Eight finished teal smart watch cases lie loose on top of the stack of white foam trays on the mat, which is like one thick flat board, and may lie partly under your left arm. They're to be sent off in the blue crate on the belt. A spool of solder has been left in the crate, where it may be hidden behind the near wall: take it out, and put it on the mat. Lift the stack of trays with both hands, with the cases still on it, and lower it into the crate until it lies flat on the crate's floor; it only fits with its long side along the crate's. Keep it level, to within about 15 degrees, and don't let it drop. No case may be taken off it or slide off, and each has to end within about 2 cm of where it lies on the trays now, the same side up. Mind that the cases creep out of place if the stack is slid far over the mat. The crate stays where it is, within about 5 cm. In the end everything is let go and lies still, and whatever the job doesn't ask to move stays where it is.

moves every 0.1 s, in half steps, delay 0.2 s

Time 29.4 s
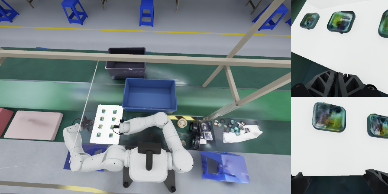C566 R436810309461589525506475597077e532721301 L369809324542574552529543414000e389737231

R470478496501498510500 L522502497500506496500
R470478496501498510500 L522502497502506498500
R472478496501498510500 L522502497502506498500
R472478496503498510500 L522502499500506496500
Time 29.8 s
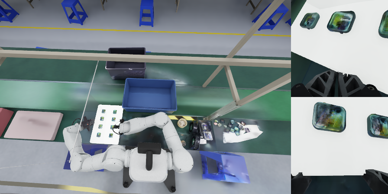C566 R436810309461589525506475597077e532721301 L369809324542574552529543414000e389737231

R472478496503498510500 L522502499500506496500
R472478496501500510500 L522502499500506496500
R472480496501498510500 L522504497500506498500
R472480496501498510500 L522504497500506498500
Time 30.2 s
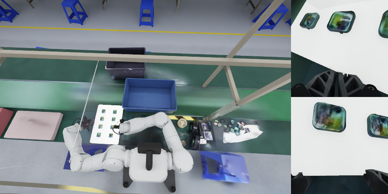C566 R436810309461588526506475597077e532721301 L369809324543574552530543414000e389737231

R472480496501498510500 L522502499502506496500
R472480498501500510500 L524500501502506496500
R472480498501500510500 L524502499500506496500
R472480496501498510500 L522504499500506496500
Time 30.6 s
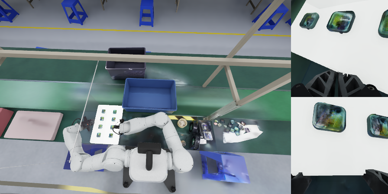C566 R436810309461588525506475597077e532721301 L369809324543574552529543414000e389737231

R472478496501498510500 L522504499500506496500
R472478496501498510500 L522502497500506498500
R472478496503500510500 L522502497500506498500
R472480496503500510500 L522502499502506498500
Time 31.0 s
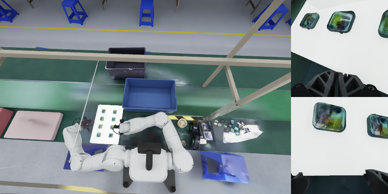C566 R436810309461589525506475597077e533721301 L369809324543574551529542414000e389737231

R472480496501498510500 L522502499500506496500
R472480498501498510500 L522502499500506496500
R472478498501498510500 L522502499500506496500
R472478498501498510500 L522502499
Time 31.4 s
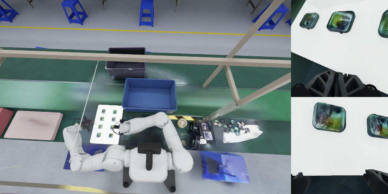C566 R436810309461588525506475597077e533721301 L369809324543574551529542414000e389737231

R472480496501498510500 L522502497
R470480496501500510500 L522502497
R470480496501500510500 L522502499
R470480496501498510500 L522502499
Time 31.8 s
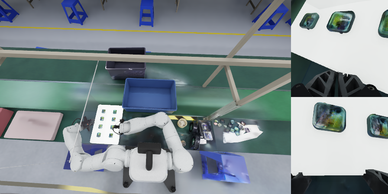C566 R436810309461588525506475597077e533721301 L370809324543574551529542414000e389737231

R470478496503498510500 L522502497
R470478496503498510500 L522502497
R472478496503498510500 L522502497
R472478496501498510500 L522502497
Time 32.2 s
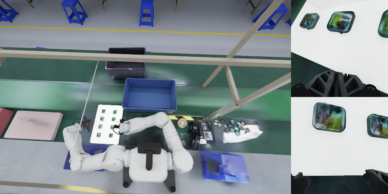C566 R436810309461588525506475597077e533721301 L369809324543574551529542414000e389737231

R472478496501498510500 L522502497
R476478501500488508500 L525500483500504496500
R480478507500478506500 L528498466500504492500
R491480515500470504500 L537498454499504490500
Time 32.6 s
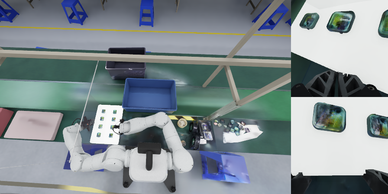C566 R436810309460589524503476597077e533719301 L369809323542575551530542414000e390737230

R493480514500464504500 L543496449501506490500
R495482512502462504500 L551492449501506488500
R494482508502460504500e508478504 L555490453501504488500
R492482504500462504500e510486503 L560488456501504488500
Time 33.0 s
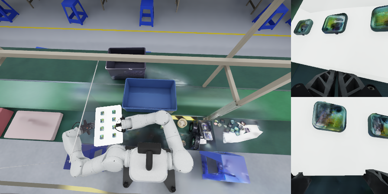C566 R441810314460590515481476595077e535712302 L373809312546573550532539414000e392738221

R490484497496464506500 L560486458503504490500
R488486493498462506500 L562486462503504490500
R489486489498464504500 L564486466503504490500
R481486481498476504500 L549484485504506492500
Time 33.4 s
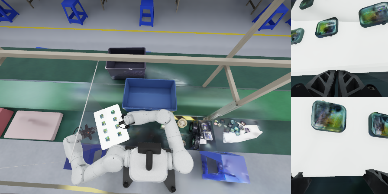C566 R446810320460592507459476588077e536708303 L380809301549572550535536414000e396738212

R477488475496478506500e500510500 L543484489504504494500e507488478
R476490473496476506500e504514502 L545486489504504494500e509486475
R474490467492480508500 L545486489504504494500
R472488466494482508500 L538486498506504494500
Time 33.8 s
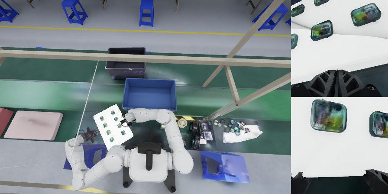C566 R449810323462593504447475581077e537707303 L386809296552571549536533413000e399737205

R472488466494484506500 L536484502506504494500
R472488466494484506500 L536484506506504494500
R470490466494486506500e500512500 L533484508506504496500
R470490462494486508500e502516500 L531484508506502496500
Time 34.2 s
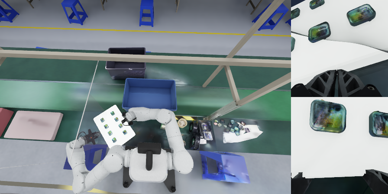C566 R450810324463593501442476578077e538707304 L389809292553570548537532413000e401737202

R469490458492488508500 L529484508506502496500
R469488458492488508500 L527484508506504496500
R467488458492488508500 L527484510506504496500
R468488460492488508500 L527484512508504496500
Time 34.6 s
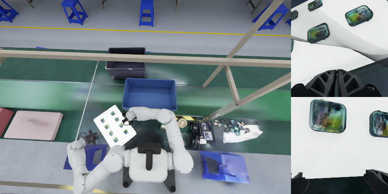C566 R451810324463593501439475576077e538708304 L391809291553570548538531413000e402736200

R468490460492488508500 L525484515508504496500
R468490460492490508500 L523484517508504498500e496492498
R468490460492492506500 L521484519508504498500
R467490458492492506500 L523484517506504496500
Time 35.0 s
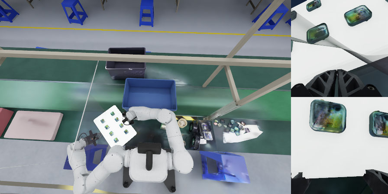C566 R451810324463593500438475574077e539708304 L392809290553570548538532413000e402736199

R467490458494492506500e498510498 L521484517506504496500
R467490456494492508500e498510500 L521484517506504496500
R467490454490492509500 L521486517506504498500
R467490456490492509500 L519486517506504498500
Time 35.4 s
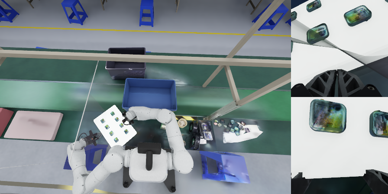C566 R451810325463593501438475574077e539709304 L392809290553569548538532413000e402735199

R465490456492492508500 L519486517506504498500
R465490456492492508500 L519486517506504496500
R465490456492492508500 L519486517506504496500
R465490456492492508500 L519486517508504498500
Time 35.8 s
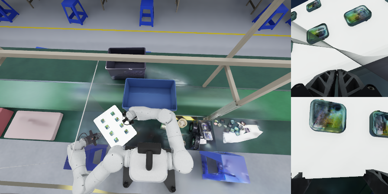C566 R451810325463593500438475574077e539709304 L392809290553570548538531413000e402735199

R465490456492492508500 L519486517508504498500
R465490456492492508500 L519486517506504498500
R465490456492492508500 L519486517506504496500
R465490456492492508500 L519486517506504496500
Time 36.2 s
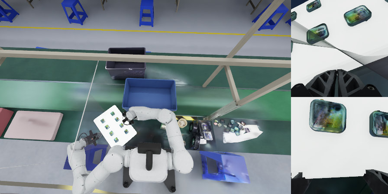C566 R451810325463593500438475574077e539709304 L392809290553570548537532413000e402735199

R465490456492492508500 L519486517506504498500
R465490456492492508500 L519486517508504498500
R467490456492492508500 L519486517508504498500
R471490458492484506500 L536484506506502494500
R476490461494476506500 L554484495506502492500
R482492465496470504500 L569482486506504492500
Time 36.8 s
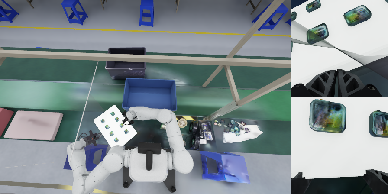C566 R452810325463593499437476573077e539709304 L393809289554569548538531413000e403735198

R484492463496468504500 L577480483506502492500
R486492461496466504500e500508500 L583480483505502490500
R488494459494466504500e502512500 L585480485505502490500
R487494455492468506500 L585480487506502492500
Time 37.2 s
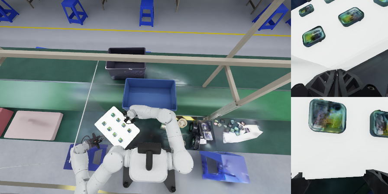C566 R456810327467594497424475561077e539708304 L404809282556568547540528413000e409734191

R487494455492466506500 L588480489506502492500
R493496454492466506500 L592478491505502490500
R495496452494468506500 L590478495507500490500e554508469
R485496451492480504500 L563478508510500491500e543516481
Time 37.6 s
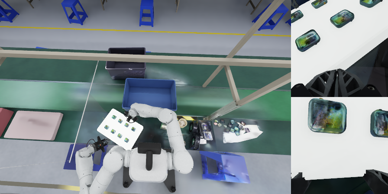C566 R460810328469595492415476546077e541708304 L417809275558567545541524412000e417732184

R487498449492480504500e508510502 L561478510508500494500
R493498450492474506500e512510501 L575478508508500494500
R487498445490480507500 L561480508508500494500
R491498444490480507500 L561480510508500492500e543512487
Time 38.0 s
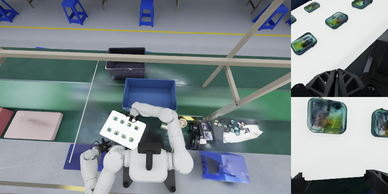C566 R464810329471595491410476535077e543707305 L428809271560566545542522412000e425733179

R497496446492476506500 L575478508508500492500e557514483
R493498448492482504500 L561476516510498493500
R495498446492482504500 L561476516510498493500
R503498444492478506500 L575478510508498494500
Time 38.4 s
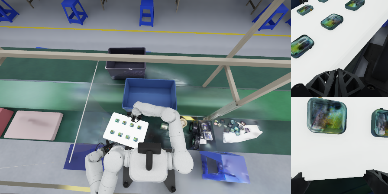C566 R468810329472595489407476528078e546706305 L437809267561566544542520412000e434733176

R497500446490482507500e516506501 L561478516510498493500e548510491
R501500446490484505500e520508501 L561476518510498493500e554512495
R509500443490482507500 L573478516510498493500
R503498446490484507500 L559476521510500493500
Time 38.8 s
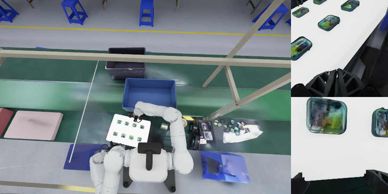C566 R473810328474596489405476520078e550705305 L447809264562566544543518412000e442732174

R505502446490486507500 L557480523510498493500
R509508445490484507500 L563486522510498495500e558508501
R511510445488486505500 L559482523512496493500e560510503
R507506448490490505500 L550480529512496495500
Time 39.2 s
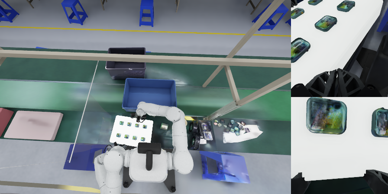C566 R479811327474596487404476514078e555705305 L458810262563565542543516411000e450732173

R505504448490490505500 L544480530512498495500
R503506448490492505500 L542478532512496495500
R495504448488492507500 L530478532512496495500
R485510449488492507500 L520484533512496495500
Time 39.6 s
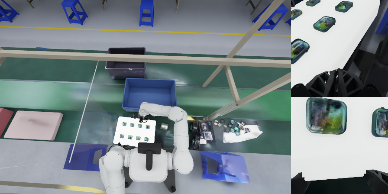C566 R485812326475596488404476512078e559704305 L465811261563565542543516411000e458732173

R477514449488492507500 L512488533512496497500
R477514447488492505500 L510488533512496497500
R477510453490494505500 L508486532512496495500
R479508457490494505500e500518500 L508488530510496495500
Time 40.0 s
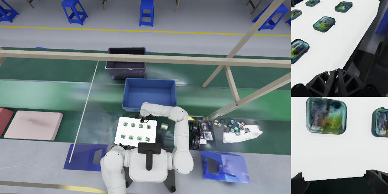C566 R486814326475596487404476512078e560705305 L466813261563565542543516411000e459732173

R480508459490494505500e500518500 L508488528510498497500
R482508463492496504500 L508490526510498497500
R484508465492496504500 L507492524508498498500
R484508465492496504500 L507490524506496498500
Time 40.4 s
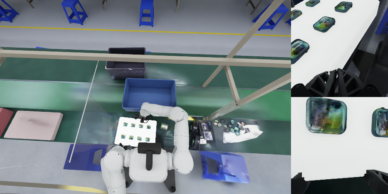C566 R486814326475596487404476511078e560706305 L466814261564565542542516411000e459733173

R484508465492496502500 L508490526506496498500
R486506465492496502500 L508490526508496498500
R486506465492496502500 L505490524508496498500
R486506465492496502500 L506488526508496498500
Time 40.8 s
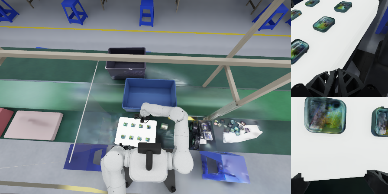C566 R486815326474596487404476512078e560706305 L466814261564565542542516411000e459733173

R486506465492496502500 L506488526508496498500
R486506465492496502500 L507488524508496498500
R486506465492496502500 L505488524508496498500
R486506465492496502500 L506488526506496498500
R491502480496496502500 L501490510
R496500496498498500500 L496492496502500500500
